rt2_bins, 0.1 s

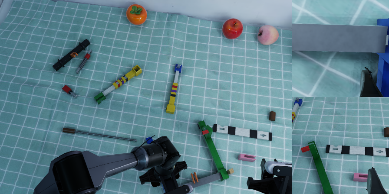R 210 -283 237, 79 6 -62, 7 -100 -1, 24. L 168 -27 22, -15 -8 -99, -47 88 0, 35. Camera -5 3 1022, 41 6 -91, 15 -99 0

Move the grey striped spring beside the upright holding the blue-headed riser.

0 128 128 128 128 128 128 194 130 128 137 125 128 131 163
